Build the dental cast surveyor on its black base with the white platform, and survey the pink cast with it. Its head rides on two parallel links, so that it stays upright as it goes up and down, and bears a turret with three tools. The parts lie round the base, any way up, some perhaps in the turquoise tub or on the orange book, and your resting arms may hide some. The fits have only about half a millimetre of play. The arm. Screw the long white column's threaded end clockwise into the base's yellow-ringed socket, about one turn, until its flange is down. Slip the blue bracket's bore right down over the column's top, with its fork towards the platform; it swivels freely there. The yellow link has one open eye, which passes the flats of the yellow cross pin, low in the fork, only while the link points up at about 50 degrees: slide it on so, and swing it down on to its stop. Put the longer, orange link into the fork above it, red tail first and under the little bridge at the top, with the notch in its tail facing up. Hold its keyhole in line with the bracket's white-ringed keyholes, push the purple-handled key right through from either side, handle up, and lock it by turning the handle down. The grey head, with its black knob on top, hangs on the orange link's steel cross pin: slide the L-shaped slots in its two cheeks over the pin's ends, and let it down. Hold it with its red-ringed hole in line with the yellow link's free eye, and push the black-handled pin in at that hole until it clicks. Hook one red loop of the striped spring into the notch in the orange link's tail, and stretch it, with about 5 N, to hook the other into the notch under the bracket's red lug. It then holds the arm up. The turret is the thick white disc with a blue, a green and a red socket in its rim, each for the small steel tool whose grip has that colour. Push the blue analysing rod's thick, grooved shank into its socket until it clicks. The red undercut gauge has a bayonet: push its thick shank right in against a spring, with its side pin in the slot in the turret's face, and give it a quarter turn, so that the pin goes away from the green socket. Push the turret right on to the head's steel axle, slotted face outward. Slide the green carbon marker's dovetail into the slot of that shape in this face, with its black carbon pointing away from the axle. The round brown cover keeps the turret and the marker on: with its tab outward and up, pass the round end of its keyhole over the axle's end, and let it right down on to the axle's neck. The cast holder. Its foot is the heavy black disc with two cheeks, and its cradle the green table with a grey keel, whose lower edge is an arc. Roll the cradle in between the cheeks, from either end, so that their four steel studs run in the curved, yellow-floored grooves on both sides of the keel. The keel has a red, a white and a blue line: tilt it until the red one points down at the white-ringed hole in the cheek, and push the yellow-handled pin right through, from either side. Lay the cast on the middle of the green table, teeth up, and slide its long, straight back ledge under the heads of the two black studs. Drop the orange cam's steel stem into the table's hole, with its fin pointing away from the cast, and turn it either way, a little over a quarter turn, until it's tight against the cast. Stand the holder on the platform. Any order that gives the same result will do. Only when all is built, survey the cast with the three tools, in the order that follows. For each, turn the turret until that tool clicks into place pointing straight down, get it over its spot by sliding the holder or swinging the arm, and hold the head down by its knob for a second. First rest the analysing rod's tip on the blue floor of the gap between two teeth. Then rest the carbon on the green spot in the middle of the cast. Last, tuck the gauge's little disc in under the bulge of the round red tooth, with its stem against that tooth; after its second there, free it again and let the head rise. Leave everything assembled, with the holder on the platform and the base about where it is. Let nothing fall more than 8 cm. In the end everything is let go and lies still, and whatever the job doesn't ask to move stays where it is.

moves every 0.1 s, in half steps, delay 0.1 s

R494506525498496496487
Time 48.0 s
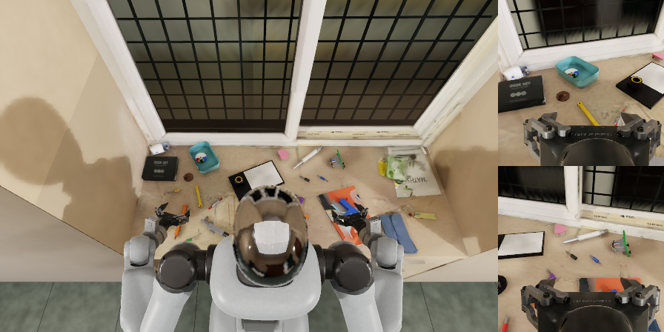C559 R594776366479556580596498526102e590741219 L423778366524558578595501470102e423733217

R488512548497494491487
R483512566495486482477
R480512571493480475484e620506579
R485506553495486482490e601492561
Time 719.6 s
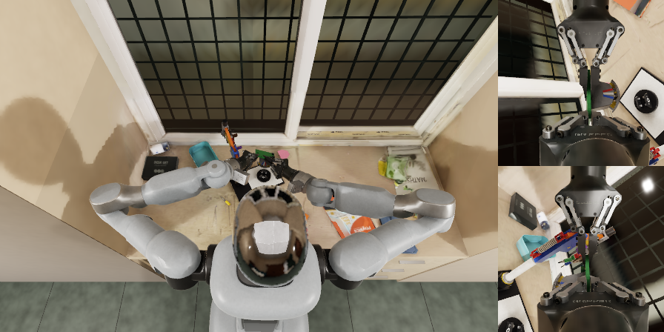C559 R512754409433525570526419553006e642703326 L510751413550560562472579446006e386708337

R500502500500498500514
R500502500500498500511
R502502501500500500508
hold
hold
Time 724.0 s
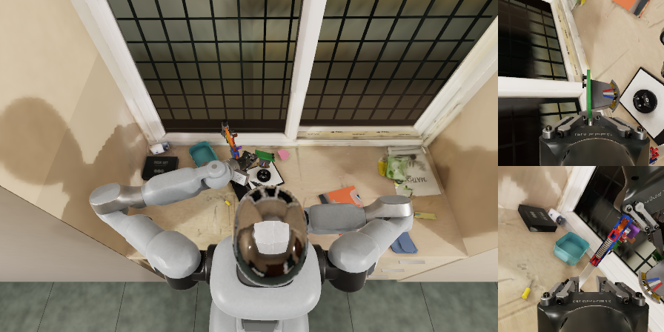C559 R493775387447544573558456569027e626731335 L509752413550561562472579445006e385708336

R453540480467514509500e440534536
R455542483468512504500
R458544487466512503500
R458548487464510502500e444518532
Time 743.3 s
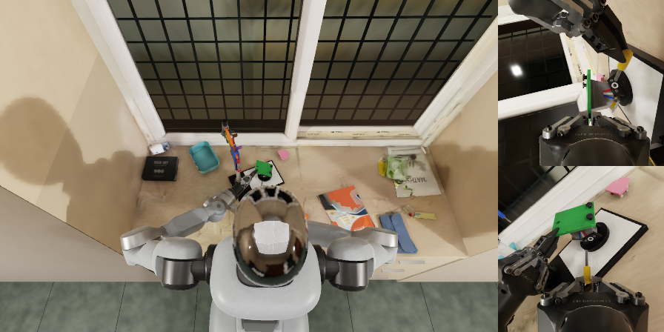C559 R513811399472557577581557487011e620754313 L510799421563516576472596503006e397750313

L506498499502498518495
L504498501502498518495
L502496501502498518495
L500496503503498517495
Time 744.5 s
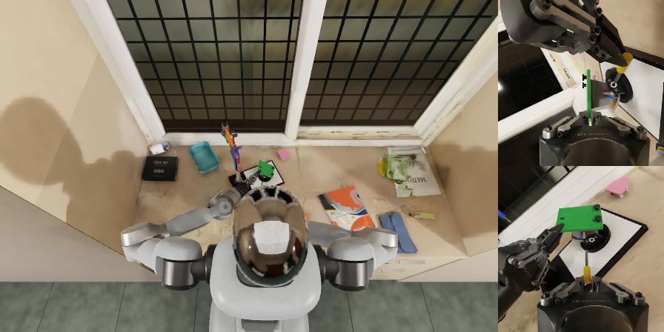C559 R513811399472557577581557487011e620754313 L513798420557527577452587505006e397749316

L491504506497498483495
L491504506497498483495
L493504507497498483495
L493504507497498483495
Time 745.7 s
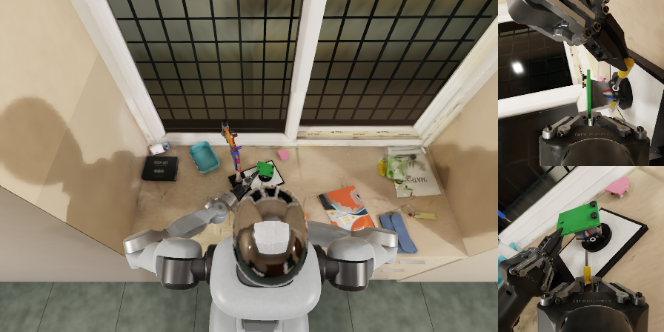C559 R513811399472557577581557487011e620754313 L511800421563515577475597502006e399753310

L495500507
L494500505
L494500505
L495500504
L495500504
L495500504
L495500504
R506504509 L498500503502500504495
R511510515497502500490 L503500502503502507495
R512508514
R513506516
R511508515
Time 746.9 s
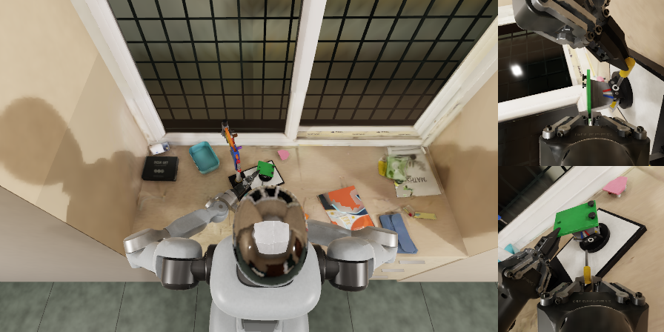C559 R513812401472558577580558485011e620754314 L512799421563515576473596503006e399753311

R515508518498502499490
R512506511
R509502511
R508502513
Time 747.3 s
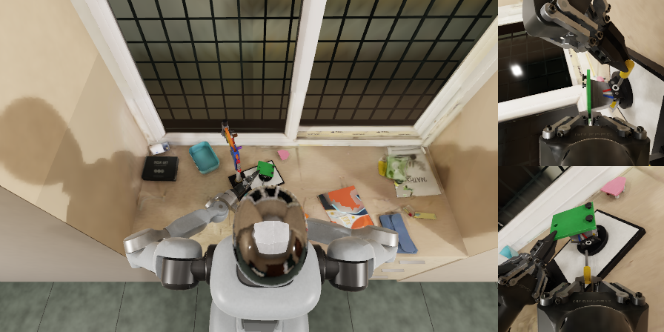C559 R515813403473559576580558485011e620754314 L512799421563515576473596503006e399753311

R509502516
R507500517
R506502512
R504500508
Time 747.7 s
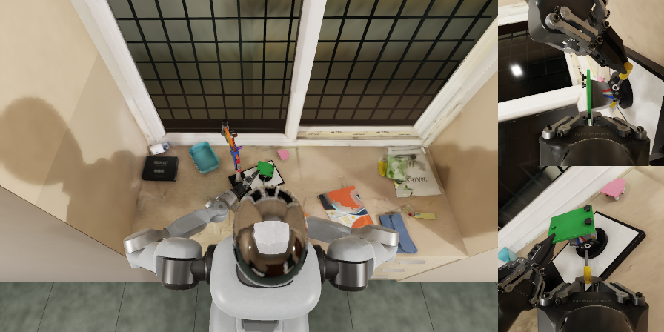C559 R515813405473559576580557484011e620754315 L512799421563515576473596503006e399753311

R502502504
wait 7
R502500501
R503500502
R505500503
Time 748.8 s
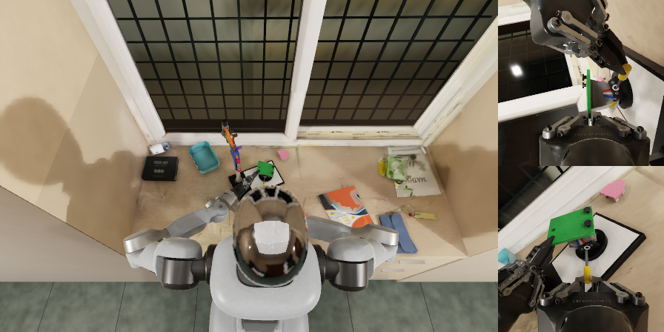C559 R516813406473559576580557484011e620754315 L512799421563515576473596503006e399753311

R503500502
R504500501
R504502501
R504502501
R504502501
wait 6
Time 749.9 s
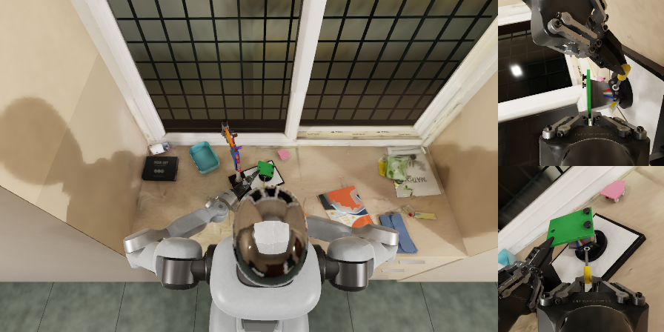C559 R516813407473559576580557484011e620753315 L512799421563516576473596503006e399753311

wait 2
R500500500502498501490
R500500503
R505502503
R502502504
R501500506
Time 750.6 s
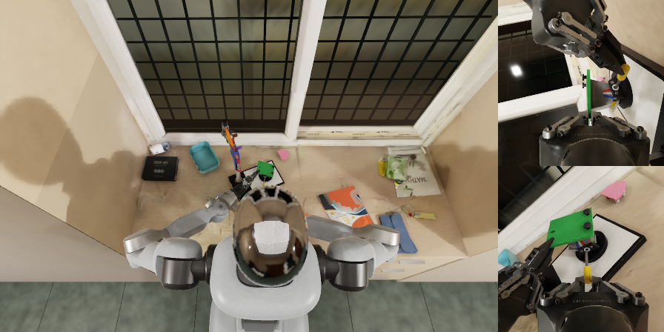C559 R516813407472558577580558486011e620753315 L512799421563516576472596503006e399753311

R500500507
R500498507
R500500507
R498500506
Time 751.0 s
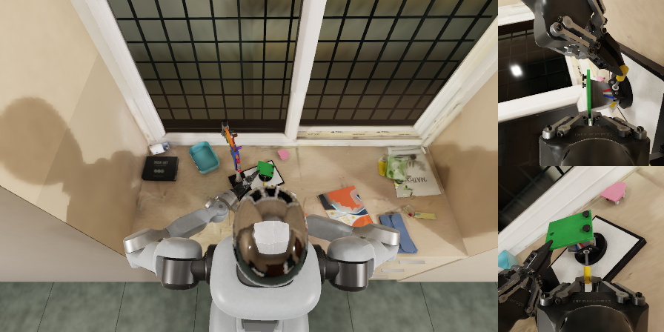C559 R517813408472558577580558486011e620753315 L512799421563516576472596503006e399753311

R498500506
R498500506
R499500504
hold
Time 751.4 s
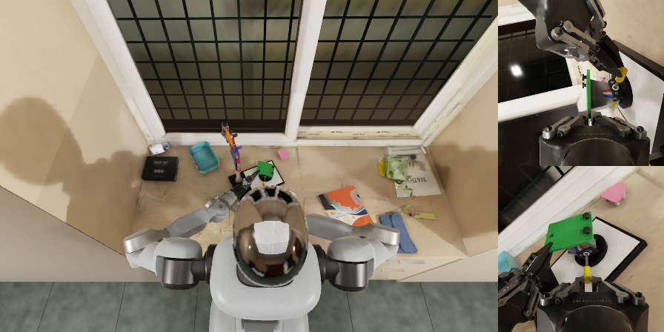C559 R517813409472558577580558486011e620753316 L512799421563516576472596503006e399753311

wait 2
R498500503
R499500504
R498500506
R498500506
R500500507
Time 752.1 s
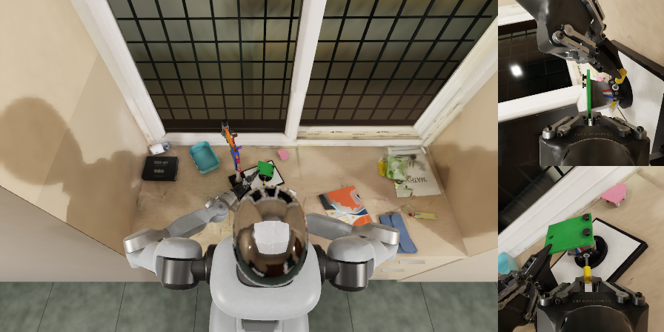C559 R517813410472558577580558485011e620753316 L512799421563516576472596503006e399753311

R500500507
R500500507500502500490
R499500504
R499500504
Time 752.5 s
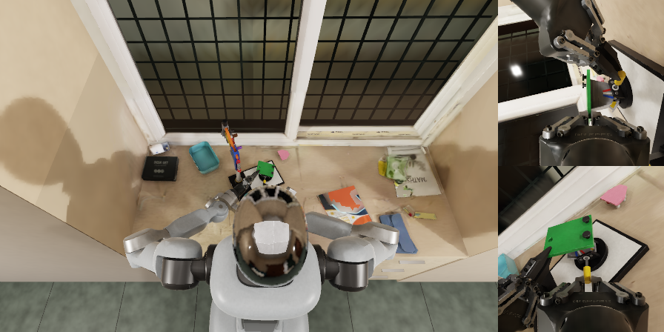C559 R517813412473558577580558485011e620753317 L512799421563516576472596503006e399753311

R500500507
R500498507
R500500507
R500500507503500500490
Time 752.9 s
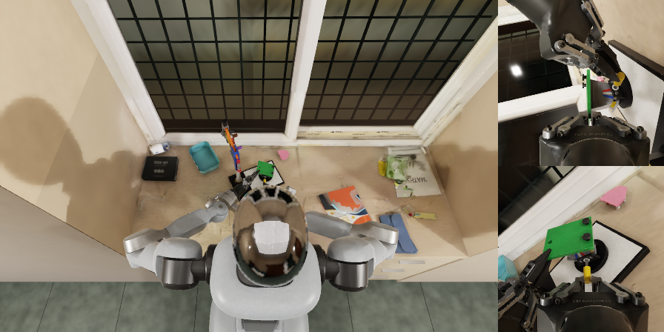C559 R518813413473558577580558485011e619753317 L512799421563516576472596503006e399753311

R500500507
R501500506
R501498506
R501498506
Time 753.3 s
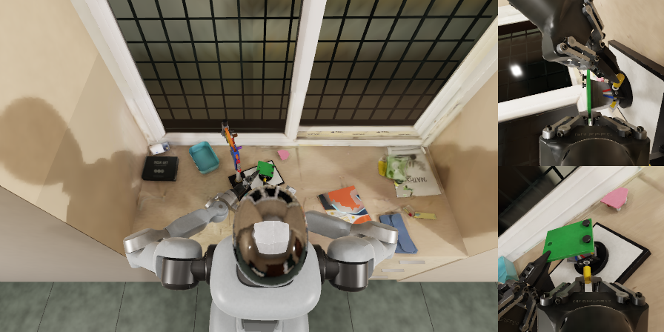C559 R518813414473557577581557485011e619753317 L512799421563516576472596503006e399753311

R500498507
R500498507
R500498507
R500498507
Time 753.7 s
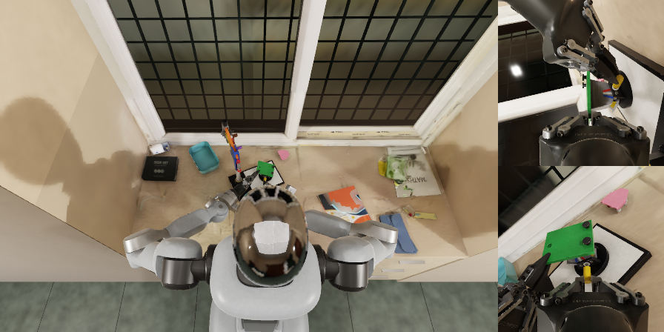C559 R518813415473557577581557485011e619753318 L512799421563516576472596503006e399753311

R500498507
R500498507
R500498507
R500498507
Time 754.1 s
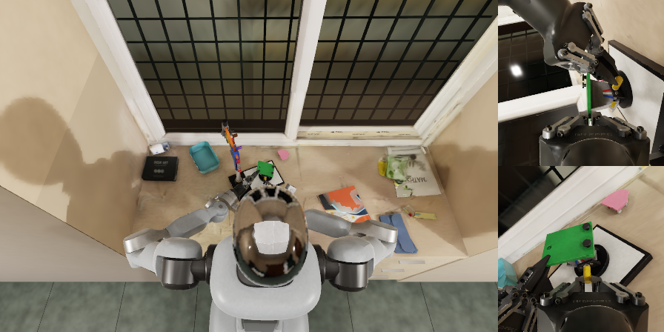C559 R518813416473557577581557485011e619753318 L512799421563516576472596503006e399753311

R500498507
R500498507
R501498508
R500500507503504500490
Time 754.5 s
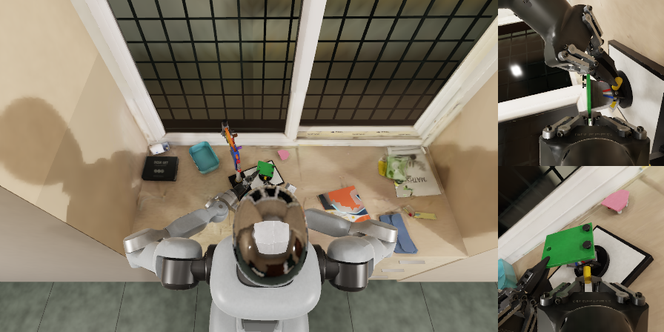C559 R518813417473557577581557485011e619753318 L512799421563516576472596503006e399753311

R500500507507506500490
R502500504503502500490
R503498502496498499490
R505496503492496501490e508496496
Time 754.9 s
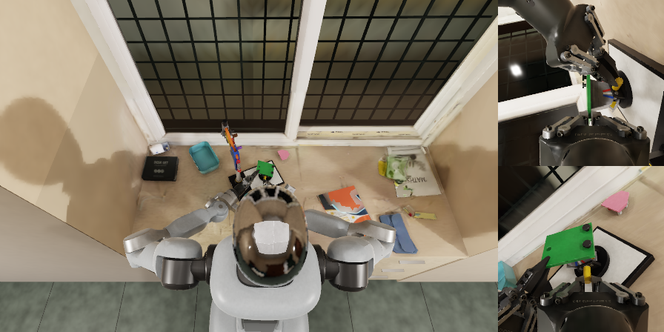C559 R518813417474556579580558485011e618754318 L511799421562516576472596503006e399753311

R505496503493494503490e509494494
R505496503500500500490
R502498504507504497490
R502498504506504499490
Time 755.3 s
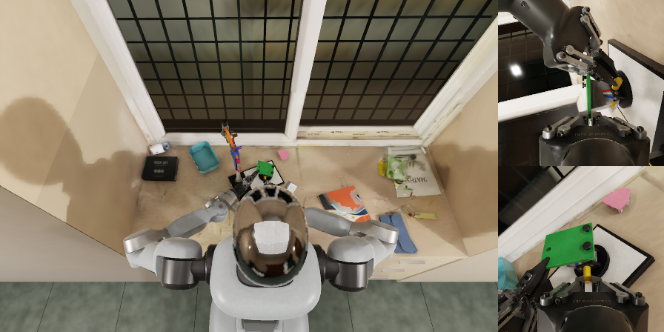C559 R518813417472559576581557485011e619753318 L511799421563516576472596503006e399753311

R502498504
R502498504
R502498504
R502498504
R502498504
R502498504
R502498504
R502498504
R503498502
R503498502
R502498504
R502498504
R502498504500502500514
R503498502500502500509
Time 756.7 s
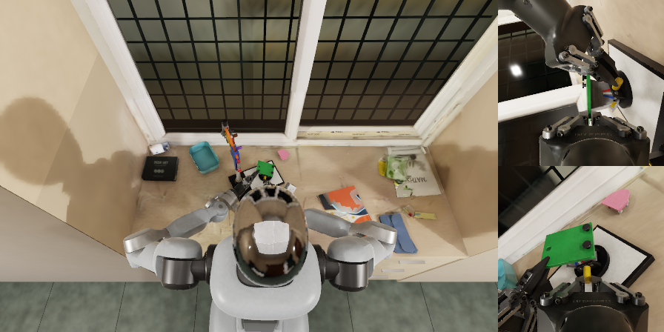C559 R518814417473558577580558485012e618754318 L511799421563516576472596503006e399753311

R503498502500500500507
R496502495
R496502495
R497502493
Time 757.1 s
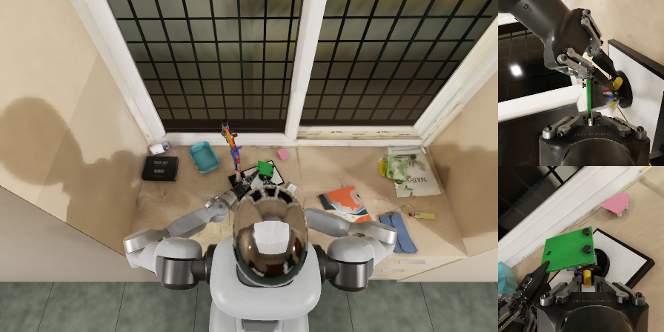C559 R519813419474557578580558485019e618754318 L511799421563516576472596503006e399753311

R497502493
R497504493
R497504493
R497502493
R497502493
R497504493
R497504493
R497502493
R497502493
R497504493
R497504493
R497502493
R497502493
R497504493 L500500500500500500514
R497504493 L500500500500500500509
R497502493 L500498500500500500506
R497502493 L499492504
R497504493 L499492504
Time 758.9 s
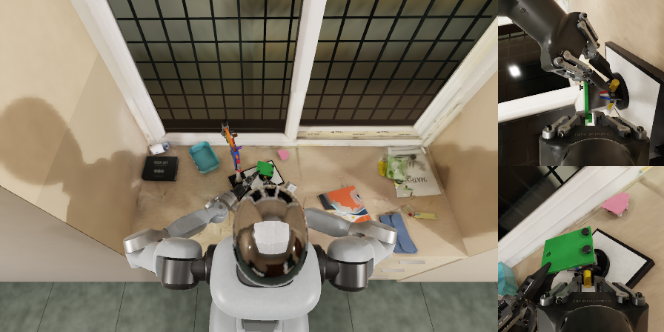C559 R519813419474557578580558485019e619753317 L511801420563517576472596502015e398753311

R497504493 L499490504
R497502493 L499490504
R497502493 L501492506
R497504493 L501492506
R497504493 L501490506
R496502492 L501490506
R496502492 L501492506
R497504493 L501492506
R497504493 L501490506
R496502492 L499492504
R496502492 L501492506
R497504493 L501490506
R497504493 L501490506
R496502492 L501492506
R502488472 L487488491
R509474452 L474486474
R514456449498496499500 L469484471
R515444454500494497500 L474482474
R513450468501494496500 L480480483
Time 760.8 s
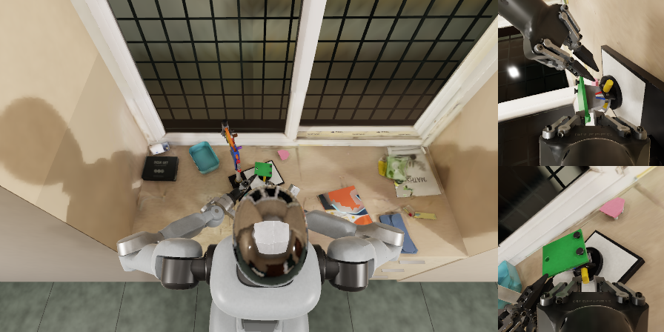C559 R522806412474557578581557485019e623750315 L507801414563518576471596501015e395750307

R517448490501490491510e528476488 L492478497
R524442504501486488510e529470493 L501476508
R531436515504488488507 L502476511
R532444525503484485512 L502476511
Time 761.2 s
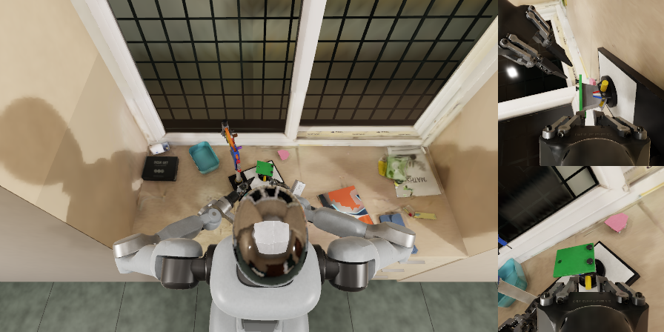C559 R526796411472558576585551492028e629744314 L505802412563519575471596501015e392749306

R532450535503482482511 L502476511
R533454540504484483507 L500478510
R530466545505482482512 L500478510
R534476553505480479511 L500484510
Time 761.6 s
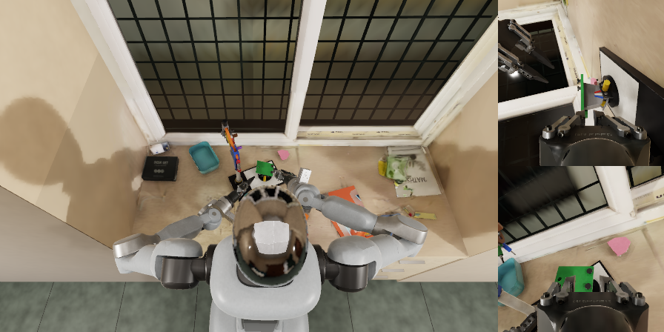C559 R532786419470560575591541504040e634736316 L505801412563518576471596501015e392749306

R534482548504484483508 L500484510
R533492550503486482512e502488511 L500484510
R534504556502482480510e497494515 L499484509
R527502553503484485507 L499484509
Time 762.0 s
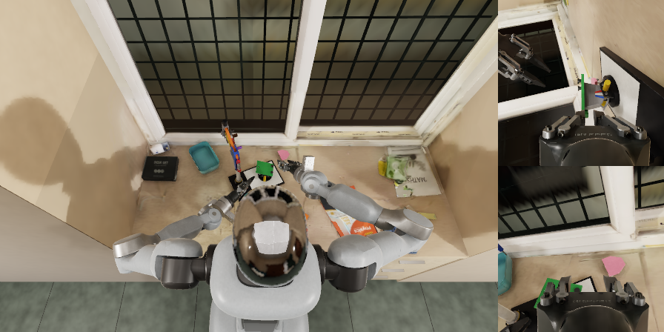C559 R538784429469562573595528517054e636731320 L505801412563518576471596501015e392749306

R527514553503486485512 L500486507
R523526555501484484511 L501486508
R525534554500486483508 L501486508
R523544550501488484500 L500486507
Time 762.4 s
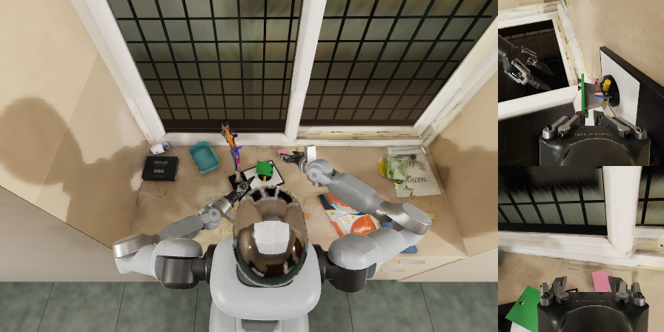C559 R542785439468563571595518527067e635730324 L505801412563518576471596501015e392749306

R515554545502488487500 L500486507
R511562540498490489500 L501486508
R508564530499494492500 L501486508
R502560518499496494500 L500486507
